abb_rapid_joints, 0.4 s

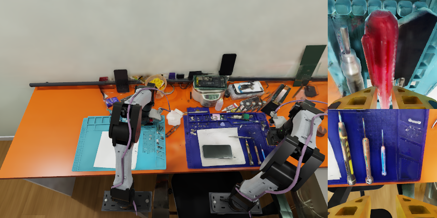R joints -38 95 75 -71 0 -38, 226 -408 126, -1 1 -100, 0 -100 -1, 23. L joints -11 126 92 -62 -17 72, 389 205 24, -4 31 -95, -99 -11 1, 13. Camera -114 48 937, 53 3 -84, 2 -100 -2
T_ROB_R: MoveAbsJ [-38.5,94.6,75.0,-71.2,-0.1,-38.5], vmax, fine, tool0;
T_ROB_R: g_MoveTo 22.8;
T_ROB_L: MoveAbsJ [-11.0,126.0,91.7,-61.7,-17.3,72.0], vmax, fine, tool0;
T_ROB_L: g_MoveTo 13.5;

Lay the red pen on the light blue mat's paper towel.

T_ROB_R: g_MoveTo 23.5;
T_ROB_L: MoveAbsJ [-12.0,112.7,80.7,-64.5,-17.2,70.9], vmax, fine, tool0;
T_ROB_L: g_MoveTo 0.0;
